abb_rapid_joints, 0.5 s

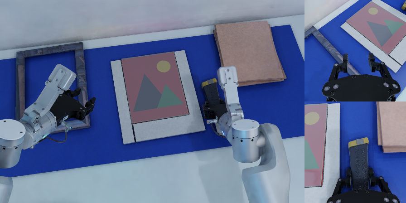R joints 17 -4 -9 -87 5 56 -9, 577 -139 21, 72 5 -69, 8 -100 1, 34. L joints -28 43 23 -93 -31 42 -29, 566 208 138, 66 -50 -55, -62 -78 -3, 39. Camera 88 77 1013, 46 -4 -89, -8 -100 0
T_ROB_R: MoveAbsJ [17.5,-3.7,-9.1,-86.7,5.3,56.0,-9.1], vmax, fine, tool0;
T_ROB_R: g_MoveTo 34.4;
T_ROB_L: MoveAbsJ [-28.3,43.3,23.2,-93.4,-31.0,41.8,-28.7], vmax, fine, tool0;
T_ROB_L: g_MoveTo 39.2;

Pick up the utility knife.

T_ROB_R: MoveAbsJ [18.6,5.9,-15.9,-95.5,14.3,60.5,-7.6], vmax, fine, tool0;
T_ROB_R: g_MoveTo 0.0;
T_ROB_L: MoveAbsJ [-18.9,50.2,25.1,-96.6,-19.3,11.6,-28.9], vmax, fine, tool0;
T_ROB_L: g_MoveTo 39.4;
